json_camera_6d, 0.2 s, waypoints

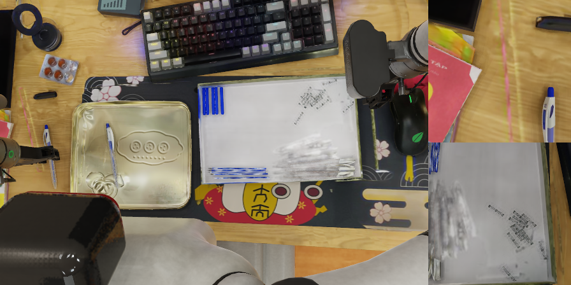R 271 -106 743, -2 9 100, -5 -99 9, 60. L -356 32 907, 16 9 98, 97 -22 -13, 24. Camera 854, -16 -8 -98
{"right": {"position": [0.271, -0.106, 0.743], "rotation": [-0.999, 0.047, -0.026, -0.049, -0.995, 0.088], "gripper": 0.060}, "left": {"position": [-0.356, 0.032, 0.907], "rotation": [-0.202, -0.972, 0.117, 0.967, -0.217, -0.133], "gripper": 0.024}}

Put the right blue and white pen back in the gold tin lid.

{"right": {"position": [0.272, -0.106, 0.743], "rotation": [-0.999, 0.047, -0.026, -0.049, -0.995, 0.088], "gripper": 0.061}, "left": {"position": [-0.354, 0.034, 0.911], "rotation": [-0.201, -0.973, 0.117, 0.967, -0.216, -0.133], "gripper": 0.000}}
